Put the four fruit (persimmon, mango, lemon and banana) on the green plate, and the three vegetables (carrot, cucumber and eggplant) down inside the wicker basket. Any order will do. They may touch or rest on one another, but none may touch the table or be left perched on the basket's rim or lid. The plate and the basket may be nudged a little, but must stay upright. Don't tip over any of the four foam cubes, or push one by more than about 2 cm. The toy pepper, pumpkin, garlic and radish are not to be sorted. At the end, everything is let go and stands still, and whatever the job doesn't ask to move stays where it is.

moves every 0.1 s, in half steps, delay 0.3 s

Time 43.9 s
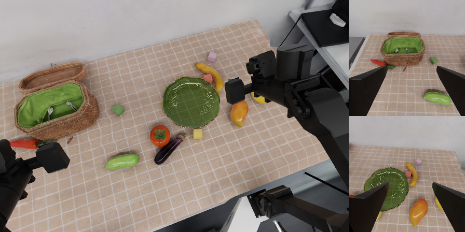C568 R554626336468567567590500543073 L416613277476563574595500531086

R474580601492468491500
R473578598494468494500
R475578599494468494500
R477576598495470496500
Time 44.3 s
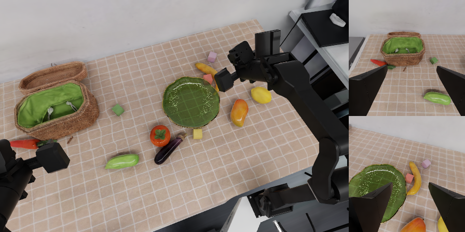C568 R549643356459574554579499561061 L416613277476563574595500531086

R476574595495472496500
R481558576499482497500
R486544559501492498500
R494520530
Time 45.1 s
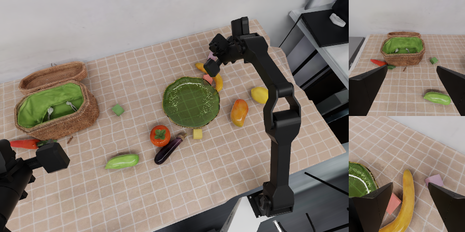C568 R542666382450578538561500579063 L416613277476563574595500531086

hold
R490526509497498501500
R480554516496498501500
R476576519
R478582520498498499500
R485562514496498499500
R491544508
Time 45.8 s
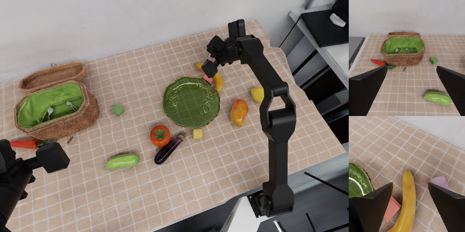C568 R539674385449578536560502580063 L416613277476563574595500531086

R496518505498500499460
R501506503500502500460
R500500500500500500460
R500500500500500500473
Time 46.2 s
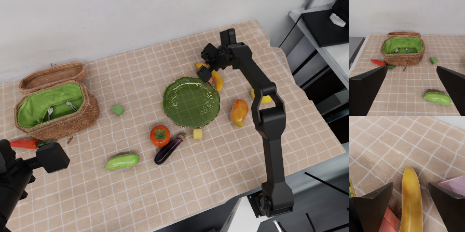C568 R537684387449579535559503580048 L416613277476563574595500531086

R500498500500500500476
R500500500500500500477
R500502500500500500477
R519496506503502499490
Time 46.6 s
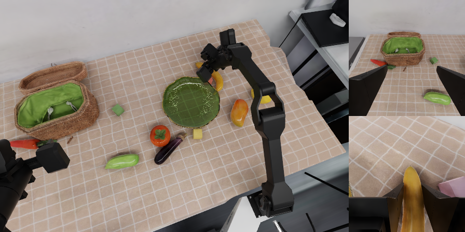C568 R537684387450579535559503580023 L416613277476563574595500531086

R538490513504502499490
R547462516511502499490
R543436517516504501490
R528428510516504501490
R515430505514502503490
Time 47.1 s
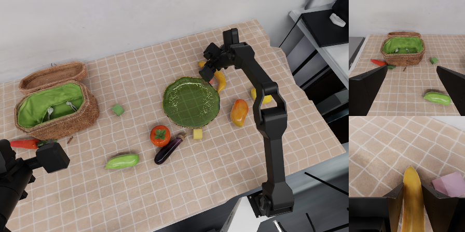C568 R542683388450579537561501580023 L416613277476563574595500531086

R508460501506500500490
R502486501
hold
hold
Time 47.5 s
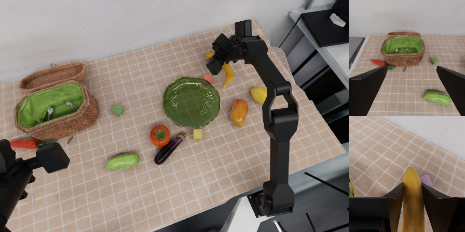C568 R547670390450574545562494578023 L416613277476563574595500531086

hold
hold
hold
R496502475498508499490
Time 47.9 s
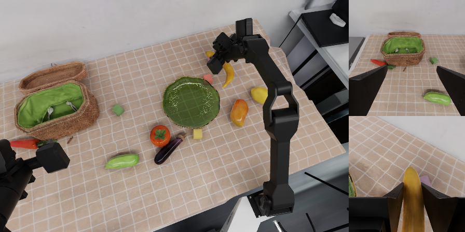C568 R547669390450574545562494578023 L416613277476563574595500531086

R489502452496516501490
R479504419487542500490
R477504399481566500490
R474504383485580501490
R475506382490584503490
R479520387499574504490
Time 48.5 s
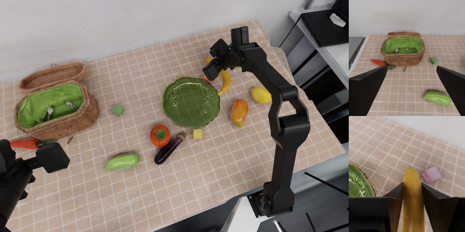C568 R543669376464578551580498560023 L416613277476563574595500531086

R481532394502566505490
R488542428503538503490
R491544459502512501490
R499538485
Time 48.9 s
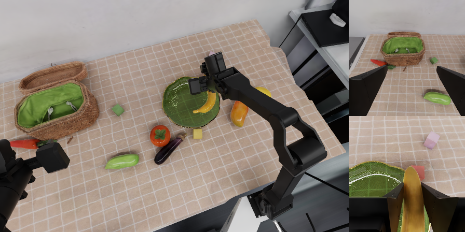C568 R538671355490580560598499518023 L416613277476563574595500531086

R498532493
R499516497
R501506498
hold
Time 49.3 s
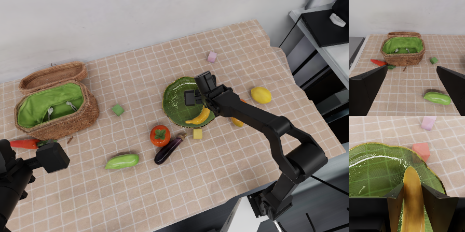C568 R536679347496579562600499507023 L416613277476563574595500531086

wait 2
R500500500500500500526
R500500500500500500526
R500500500500500500524
R501500498
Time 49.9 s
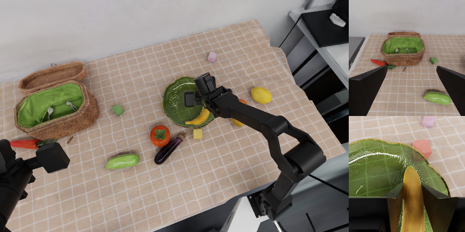C568 R536680347496579562600499507024 L416613277476563574595500531086

R506476496
R511456493
R539440477487508508500
R567436459474516514500
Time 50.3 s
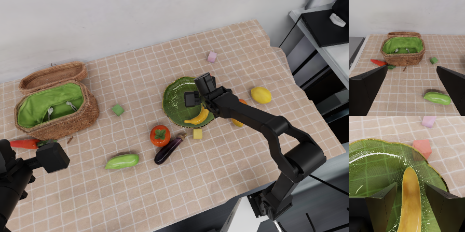C568 R536679347496579561600499507048 L416613277476563574595500531086

R594454441458528519525
R605472434450534523525
R607482433449538521525
R605484432450536517509
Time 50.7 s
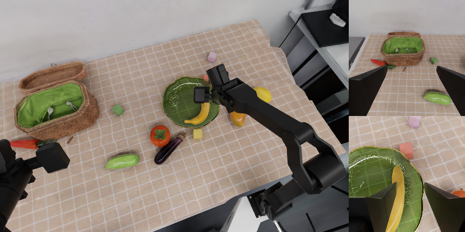C568 R546668342496586552600505499054 L416613277476563574595500531086

R583486448465526511506
R563488462479516506500
R530494481493504502500
R508498494
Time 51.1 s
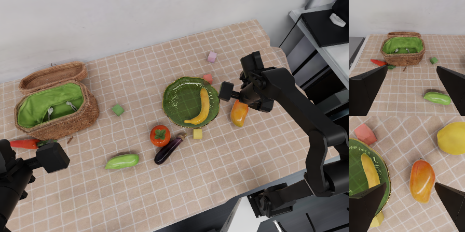C568 R567663329494597522595512470086 L416613277476563574595500531086

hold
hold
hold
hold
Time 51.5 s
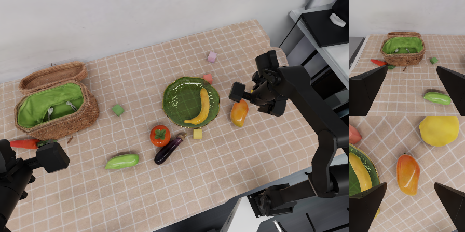C568 R573662326493598516593512465085 L416613277476563574595500531086

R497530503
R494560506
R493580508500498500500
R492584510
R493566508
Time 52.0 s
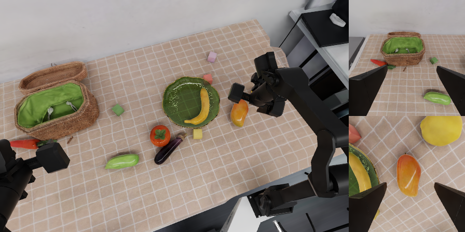C568 R573665326493598517593512465085 L416613277476563574595500531086

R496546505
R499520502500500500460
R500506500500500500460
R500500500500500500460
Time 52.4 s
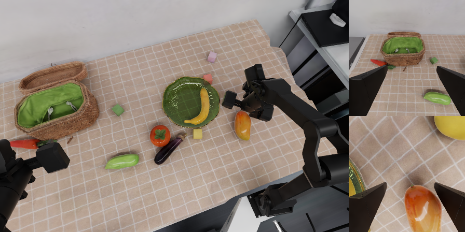C568 R571680328493598517593512466085 L416613277476563574595500531086

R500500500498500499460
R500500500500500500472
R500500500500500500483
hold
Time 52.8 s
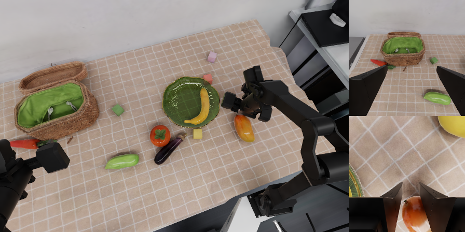C568 R571681328493598516593512466016 L416613277476563574595500531086

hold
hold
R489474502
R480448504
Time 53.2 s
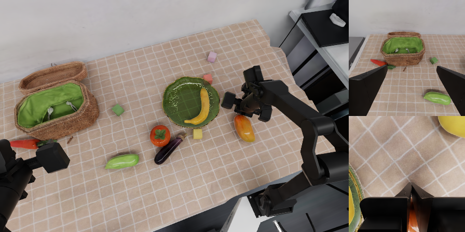C568 R571681328493598516593512466000 L416613277476563574595500531086

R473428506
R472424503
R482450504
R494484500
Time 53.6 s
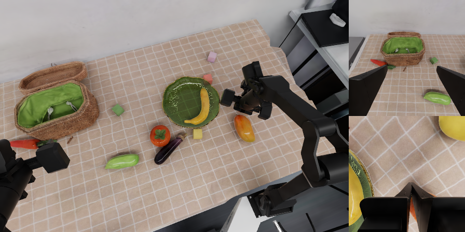C568 R568675328493598516593512466000 L416613277476563574595500531086

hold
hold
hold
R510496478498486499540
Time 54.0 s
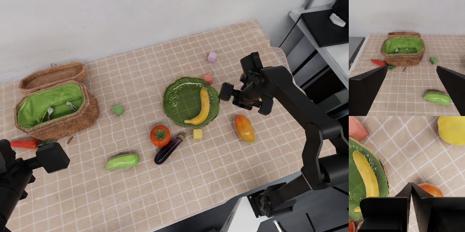C568 R565667329493598516593512466000 L416613277476563574595500531086

R520492454497472497540
R533484429495446496540
R538480414493428496540
R535480423494438498538
R528484436496456499525
R515492467499480502500
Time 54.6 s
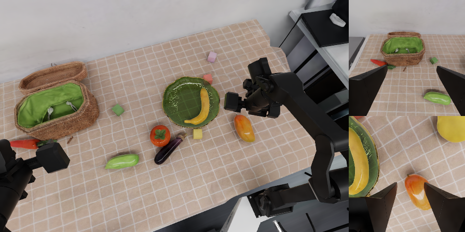C568 R571664316490599510600510498060 L416613277476563574595500531086

R504498489
hold
hold
hold
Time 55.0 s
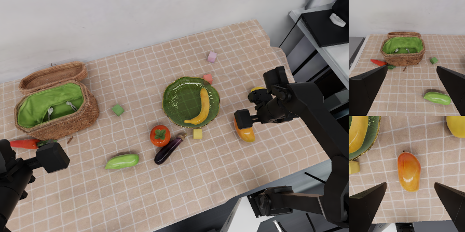C568 R575662309488599507598510518086 L416613277476563574595500531086

hold
R497530501
R494558504501496498500
R493580502
R492584504
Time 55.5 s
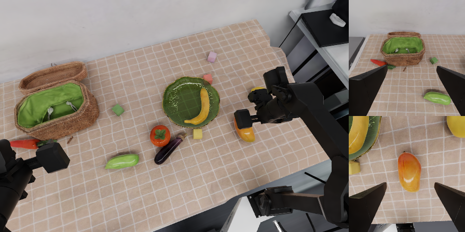C568 R575662308488599507598511517086 L416613277476563574595500531086

R495566502
R497546503
R499520504500498500460
R500508500500498500460
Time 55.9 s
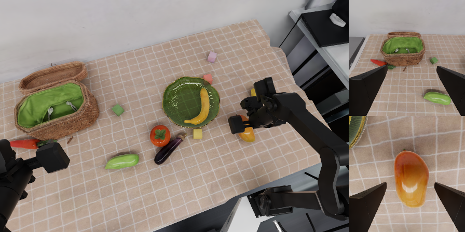C568 R573679309488599507598511519086 L416613277476563574595500531086

R500500500502500501460
R500500500500500500460
R500500500500500500460
R501500503500500500460
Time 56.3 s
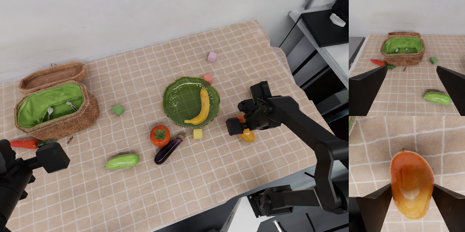C568 R573681309488599507598511519058 L416613277476563574595500531086

hold
R490474503
R480448508
R473428512
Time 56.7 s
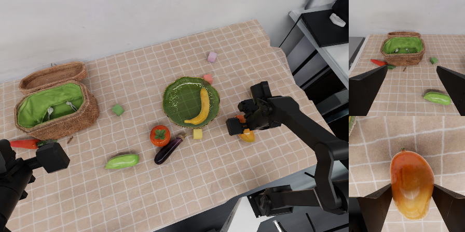C568 R573681309488599507598511519057 L416613277476563574595500531086

R473422510
R482450509
R494482504
hold
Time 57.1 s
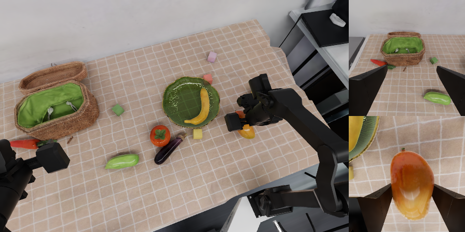C568 R569671311488599506597511520057 L416613277476563574595500531086

hold
hold
hold
R478498507
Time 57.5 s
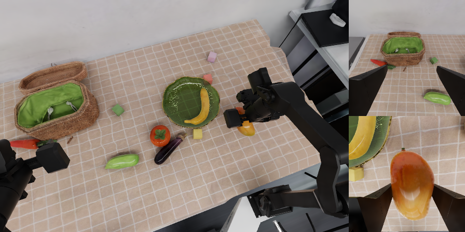C568 R568667311488599506598511519057 L416613277476563574595500531086

R456494517499502502490
R420488530501510504490
R400486538500516506490
R386488544499520510490
R383488547497522509490
R381494546497522509490
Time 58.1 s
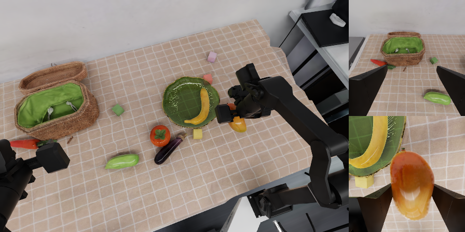C568 R554665317487599508598512513057 L416613277476563574595500531086

R381498546497522509490
R383504545496522511490
R383508547496522511490
R393524542497518508490
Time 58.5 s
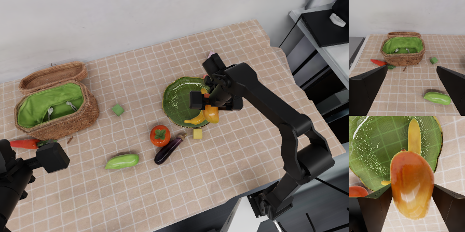C568 R534664325483598508599517500057 L416613277476563574595500531086

R405538537498512506490
R437544525499506504490
R463544515
R482536509
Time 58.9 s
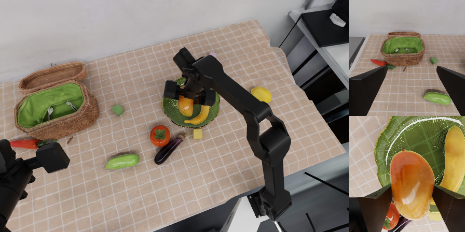C568 R511668334478597509596523487057 L416613277476563574595500531086

R488530504
R495516502
R498508499
hold
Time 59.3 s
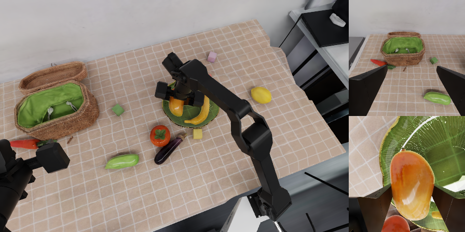C568 R504677337478597508596523485057 L416613277476563574595500531086

hold
hold
hold
R500500500500500500519
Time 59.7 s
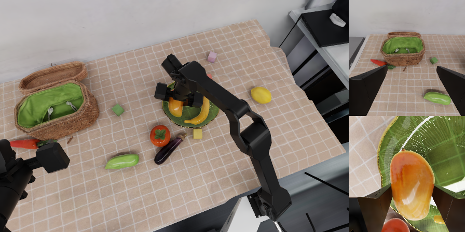C568 R504678337478597508596523485057 L416613277476563574595500531086

R500498500500500500519
R500498500500500500519
R500498500
R500478494
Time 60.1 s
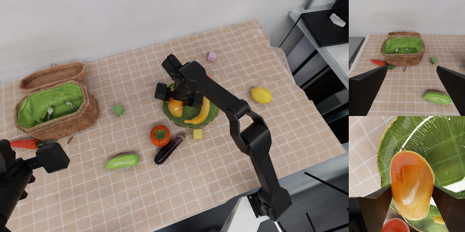C568 R504678337478597508596523485076 L416613277476563574595500531086

R500458487
R491440459503494497500
R480436430504488493500
R468454402506480489506
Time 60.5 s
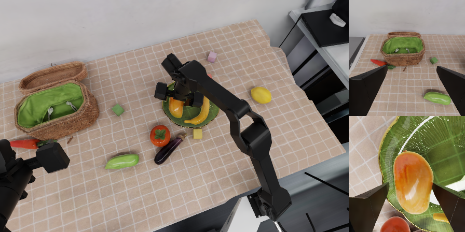C568 R504676336478597508596523485076 L416613277476563574595500531086

R459472391508474488506
R458484388508474488507
R459484391508474490500
R470488416505484491500
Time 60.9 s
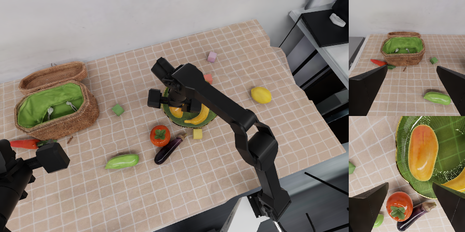C568 R499665322481598509598519496081 L416613277476563574595500531086

R476494435502490494500
R489498469
R497498490
hold
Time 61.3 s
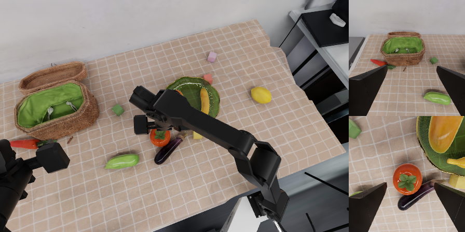C568 R491662301486598511599512512085 L416613277476563574595500531086

hold
hold
hold
R497526503
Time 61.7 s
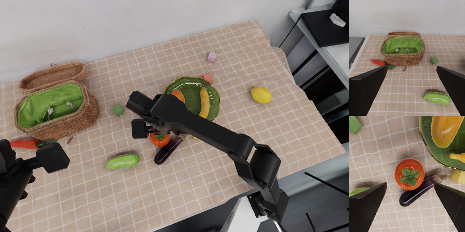C568 R491661300486598511599512512085 L416613277476563574595500531086

R494552504
R494566504501498498500
R494564506
R496550507
R496542505
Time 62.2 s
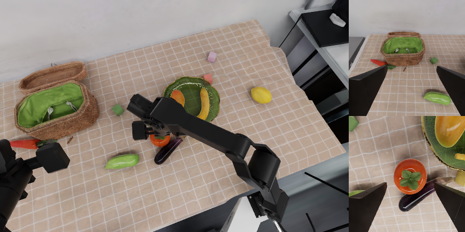C568 R490668300486598511599512512085 L416613277476563574595500531086

R497538503
R497536503
R499522502500500500460
R500508500500500500460
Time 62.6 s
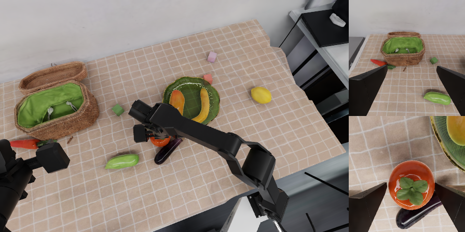C568 R489678301487598512598512513085 L416613277476563574595500531086

R503502499500500500460
R503504499498500499460
R503504499498500499460
R500502500500500500460
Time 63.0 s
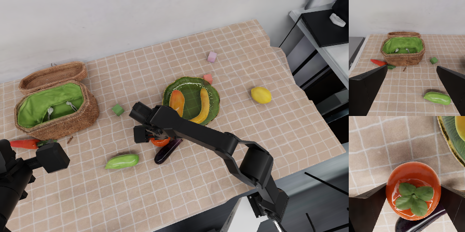C568 R489681301486598512598513513075 L416613277476563574595500531086

R508478509
R513452517
R514428526
R517418525
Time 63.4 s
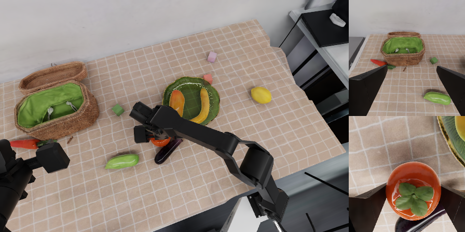C568 R489680301486598512598513513075 L416613277476563574595500531086

R509448516
R502480505
hold
hold
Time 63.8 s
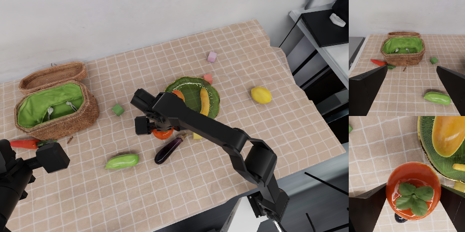C568 R492668306487598512598512513075 L416613277476563574595500531086

hold
hold
hold
hold
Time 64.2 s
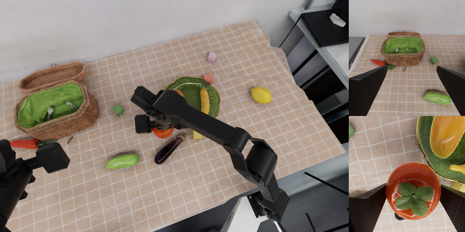C568 R492667306487598512598512513075 L416613277476563574595500531086

hold
R516488522501506498490
R527476545500510500490
R549460580501536503490
R561454601502560505490
R567460614507574511490
R571468619511574517490
R573494622511574518490
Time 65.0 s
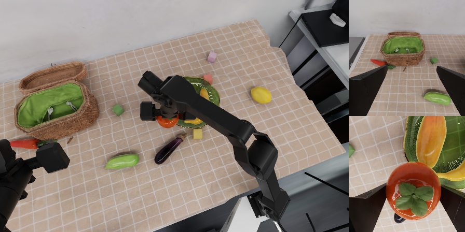C568 R498661317487598514599513498075 L416613277476563574595500531086

R571514621513574519490
R558556598504566514490
R542588576496558507490
R523590539491534501490
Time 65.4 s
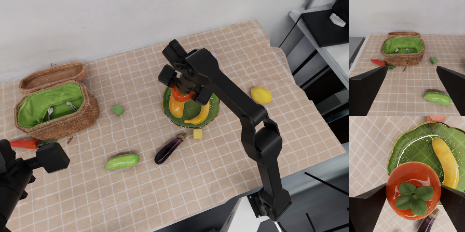C568 R514657345489595529579526445075 L416613277476563574595500531086

R509576516492512497490
R502552505
R499542502
R500524500
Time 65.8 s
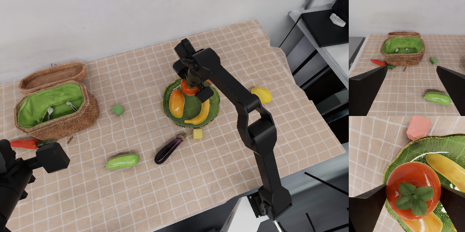C568 R520672354495596529561526425075 L416613277476563574595500531086

R500506500
hold
hold
R500502500498500499514
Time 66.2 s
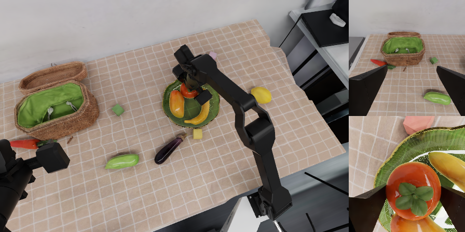C568 R520679355495596528561525425075 L416613277476563574595500531086

R500500500498500499511
R500498500500500500511
hold
R504476495
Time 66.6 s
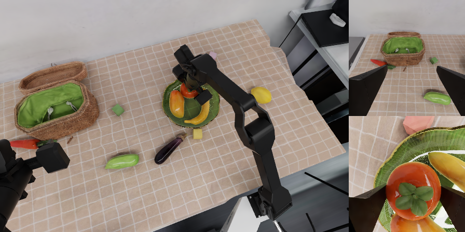C568 R520679355496596528561524425080 L416613277476563574595500531086

R505450491
R529420484499484496500
R551406479497466490500
R587430481496440482500
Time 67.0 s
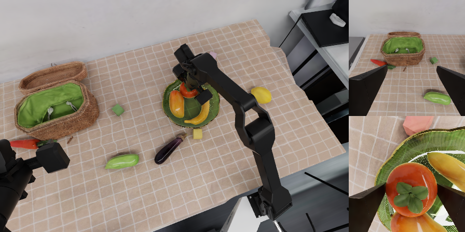C568 R520674354496596527562524425086 L416613277476563574595500531086

R609460484494422479500
R625492488493414477500
R626502490493412478500
R626506490492412480500
